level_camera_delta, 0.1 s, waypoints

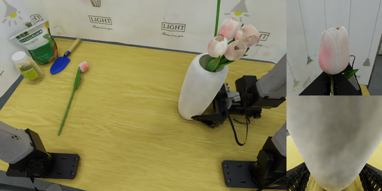R 160 505 287, -99 6 9, 9 -1 100, 87. L 99 19 288, 99 -13 -5, -4 2 -100, 5. Camera 544, -2 84 55, 100 3 0

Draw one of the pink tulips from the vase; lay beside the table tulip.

R500496499500500503494 L432498492497467522495
